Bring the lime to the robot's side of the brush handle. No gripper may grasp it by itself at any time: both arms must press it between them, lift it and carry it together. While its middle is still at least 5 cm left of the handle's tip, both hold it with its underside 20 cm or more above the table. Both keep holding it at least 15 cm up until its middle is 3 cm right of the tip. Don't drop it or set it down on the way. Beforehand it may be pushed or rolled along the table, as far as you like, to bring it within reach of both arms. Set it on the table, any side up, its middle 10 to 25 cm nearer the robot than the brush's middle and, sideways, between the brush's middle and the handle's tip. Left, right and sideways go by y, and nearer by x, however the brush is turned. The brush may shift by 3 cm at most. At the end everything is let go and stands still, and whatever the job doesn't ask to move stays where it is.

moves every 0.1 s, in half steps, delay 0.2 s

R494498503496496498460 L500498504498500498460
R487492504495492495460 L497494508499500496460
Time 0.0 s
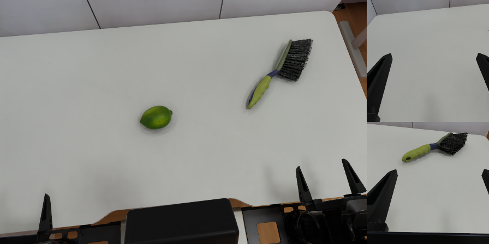C570 R577644276484502599598491516090 L417643258491505599599509509090

R479486509491486491460 L496490518495502493460
R474480511491482489460 L497486524491502491460
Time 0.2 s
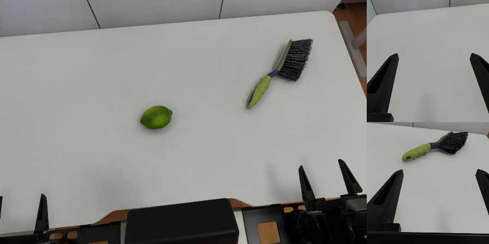C570 R576644276483505598598491518064 L417642258490505599599508509063

R470478512489480489460 L502488532485504490460
R468478514489478489464 L499488538485502490465
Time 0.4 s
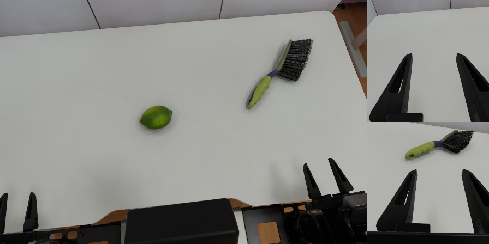C570 R574643278478509597597487523036 L417641260492507599600505508035

R471476519489480491479 L503490543483504490481
R468476518489478491500 L510494546483506490500
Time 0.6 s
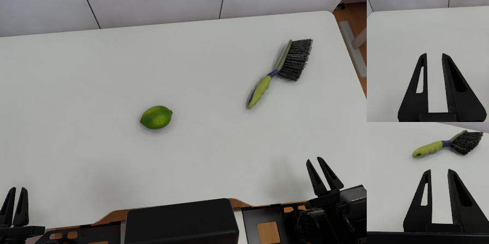C570 R571641279471515594594484532002 L416638264491511599600501509001

R466476518489478491500 L516496548485506492500
R467476522491480491500 L514498550485502494500
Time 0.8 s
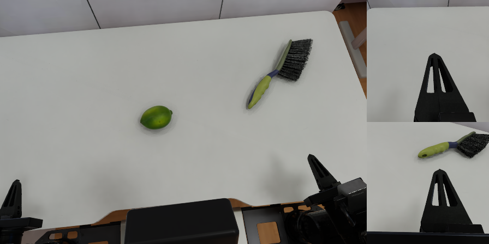C570 R568639281465519592591482538000 L417637268494514599600498506000

R465478524491478491500 L520502549484502496500
R463478524489476491500 L532502548484508496500
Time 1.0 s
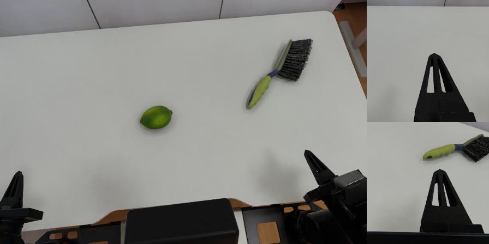C570 R565637283459524588587480545000 L417636272492518598600496509000

R466476528489480491500 L537506545486508498500
R472478533491484491500 L529506544488502499500
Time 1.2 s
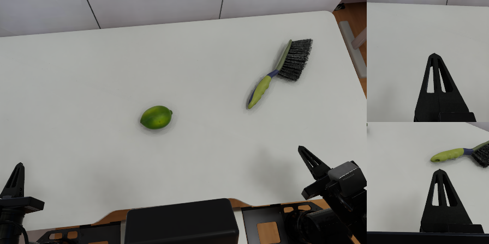C570 R561634285453527584582479553000 L420635276494521598600495507000

R462484530491478491500 L537510541488506501500
R462486532489478493500 L535510541490504501500
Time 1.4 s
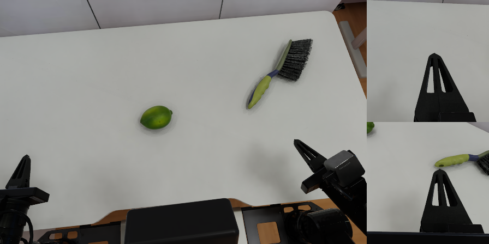C570 R558633288450531580578478558000 L422635280496524597600494506000

R460486531489476493500 L539510539490504501500
R460486533491478493500 L540512537490502501500
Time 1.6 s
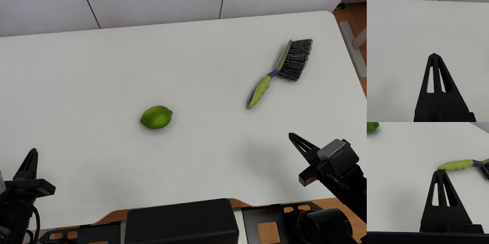C570 R555632291445536575573478564000 L425635283496526596600494505000

R458488533491478495500 L542514533492502501500
R456490533491476495500 L542514531492502501500
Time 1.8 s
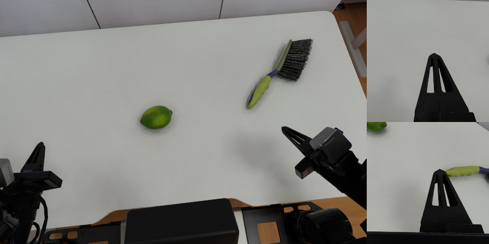C570 R552631294442538572570478568000 L428636286496528596600493506000

R457494535491478495500 L545516530492504503500
R455496537491478495500 L545516528494504503500
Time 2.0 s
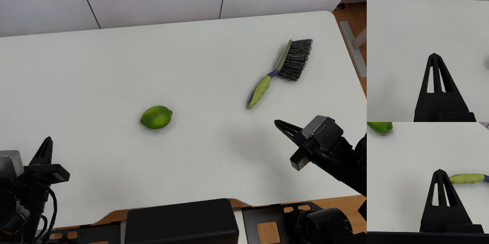C570 R547630298436542564562479575000 L432637289497530595600493505000

R453498535493478495500 L545518524496502501500
R453498535493478495500 L548518522496502501500
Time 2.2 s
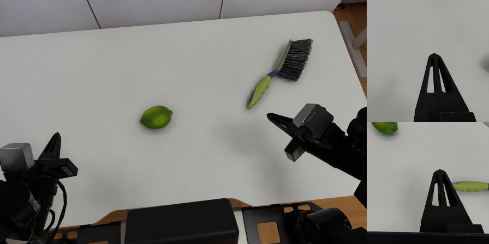C570 R543630301433545559556480580000 L436637292497531595600493505000

R454500533492478497500 L550520520496504503500
R453502535490478497500 L548520520496504503500
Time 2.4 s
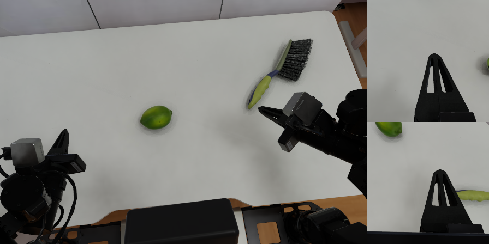C570 R539630305430548553550481584000 L440639294498531595600494505000

R453506535490478497500 L548522516496502503500
R451508534492478499500 L549522514
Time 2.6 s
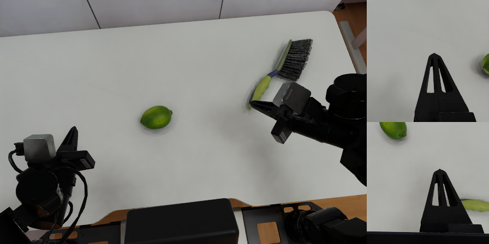C570 R535630308427550546544483588000 L444640296498532595600494504000

R452512532492480499500 L551522512496504503500
R454514531492480499500 L551524510496504503500
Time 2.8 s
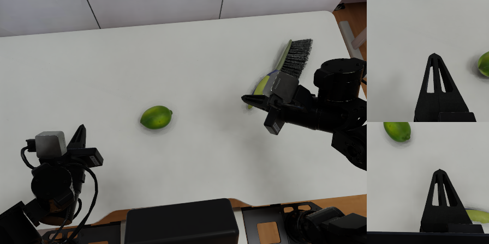C570 R532631311425551541539484591000 L447641297498532595600494504000

R452514530492480499500 L549522508
R452516530492480499500 L550524504500502504500
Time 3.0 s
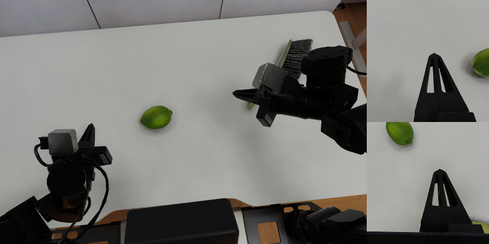C570 R526633314422553534532487594000 L452643298498533594600495504000

R450518528494480499500 L550524502499502506500
R450520528494480499500 L550526500497504506500
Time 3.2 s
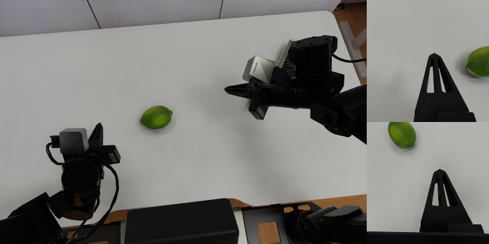C570 R523634317421554529527489596000 L455644298498533594600495504000

R451522524492480501500 L550526500
R451524524492480501500 L549526498
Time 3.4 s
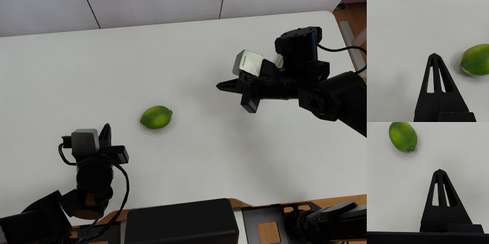C570 R518636320419555521520491598000 L460647299498534594600497503000

R451528522492480501500 L549526496501502504500
R449528522492480501500 L549528494
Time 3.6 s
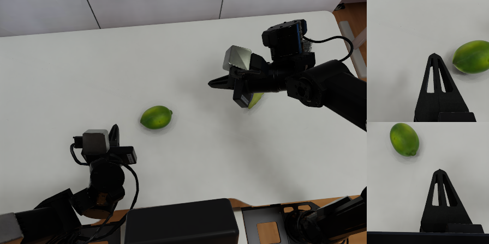C570 R515638322418555516515493599000 L463648299499534594600497503000

R451532520492482503500 L547530492500504504500
R451532518494482503500 L548530490
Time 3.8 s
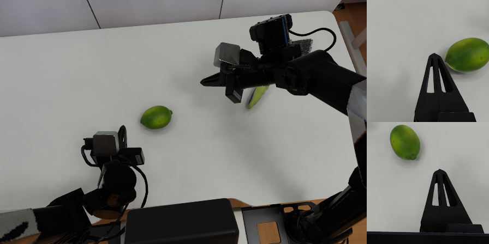C570 R509642325417555508507496600000 L468651298499533594600498502000

R452536514494480503500 L546528488502504502500
R450538514492480503500 L546528486
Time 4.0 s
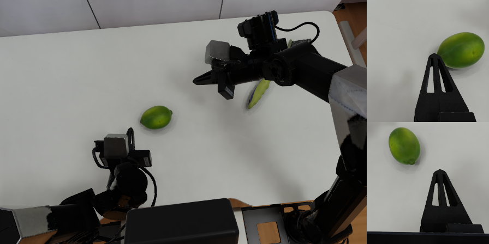C570 R505645327416555502501498600000 L472653297499533595600498501000

R450542512492482503500 L542530485501502504500
R452540510492484503500 L540528485501502504500
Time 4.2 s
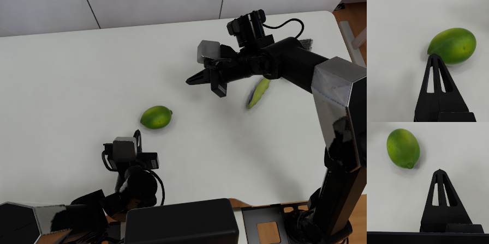C570 R502648328416554497496500600000 L475654297500532595600498501000

R467526504494488503500 L530522488
R474520501496490503500 L521516491501502504500
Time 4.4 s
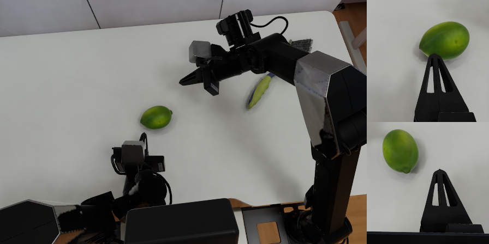C570 R497653329416553490491504599000 L479657295500531595600500500000

R476518499498490502500 L517510492
R476516499498490502500 L517508492
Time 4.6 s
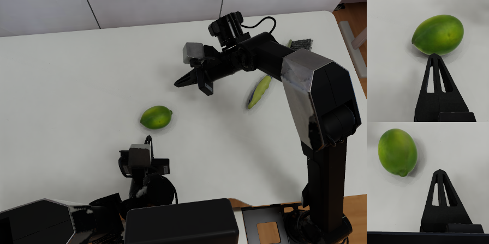C570 R496655330416553488489505599000 L480658295500531595600500500000

R478516497496492503500 L515506492
R482512498498494504500 L511504493
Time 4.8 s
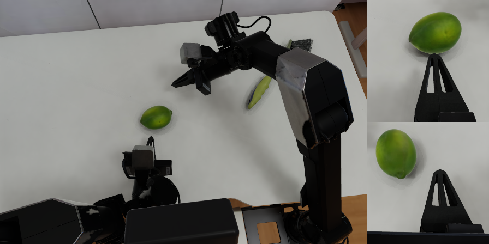C570 R493657330416552484485506599000 L482659295500531595600501500000

R484508498498494502500 L511504493502502500500
R486506498500494502500 L509504493
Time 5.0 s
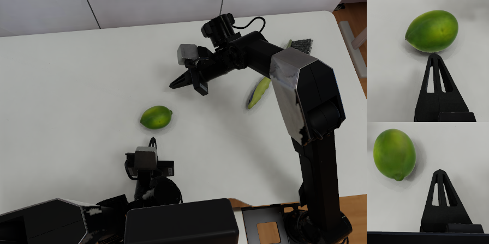C570 R492658330416551483484507598000 L483660294500531595600501500000

R484508498498494502500 L509504493
R484510496498494502500 L509504493
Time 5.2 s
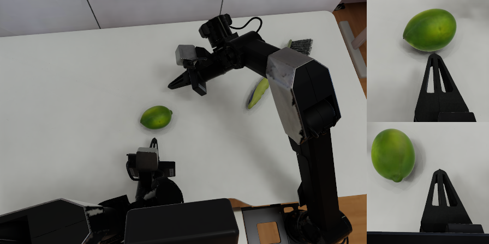C570 R491659330416551481483507598000 L484660294500530595600500499000

R488506497 L507502493
R493502495 L505500495
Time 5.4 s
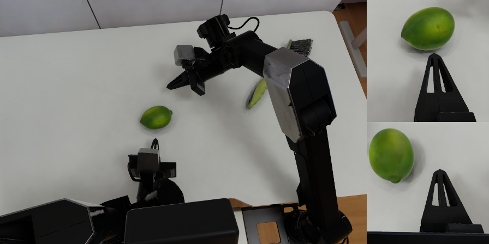C570 R490660330416551480481508598000 L484661294500530595600501499000

R495496495 L504498497
R495494495 L502496496
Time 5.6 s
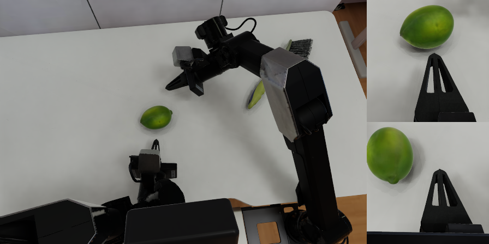C570 R490661330416551480481508598000 L484661293500531595600501499000

R495496495 L502496496
R495496495 L502496496
R496496498 L502498498
